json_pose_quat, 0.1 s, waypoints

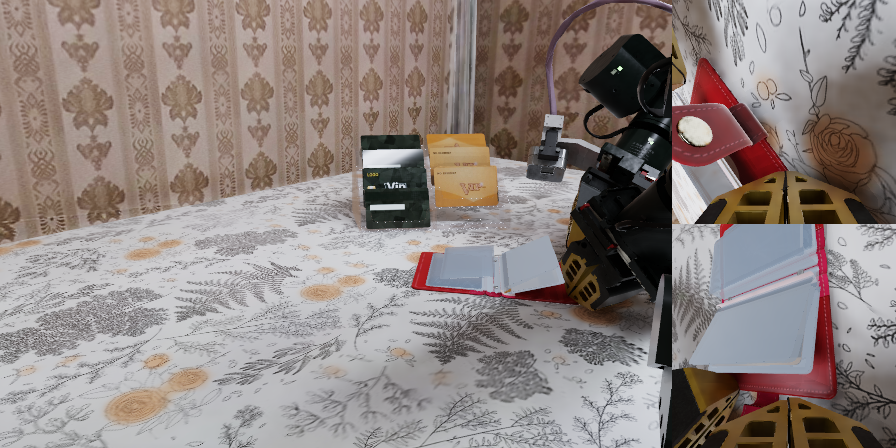R 221 -37 34, 18 69 -70, 38 -70 -60, 0. L 184 38 13, 60 -17 -78, -74 24 -63, 0. Camera -8 536 228, 69 -65 -30, -69 -73 0
{"right": {"position": [0.221, -0.037, 0.034], "rotation": [0.354, -0.910, -0.150, -0.156], "gripper": 0.000}, "left": {"position": [0.184, 0.038, 0.013], "rotation": [0.204, -0.557, 0.761, -0.264], "gripper": 0.000}}

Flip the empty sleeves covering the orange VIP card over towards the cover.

{"right": {"position": [0.222, -0.037, 0.034], "rotation": [0.356, -0.908, -0.151, -0.160]}, "left": {"position": [0.182, 0.040, 0.007], "rotation": [0.200, -0.553, 0.769, -0.252]}}
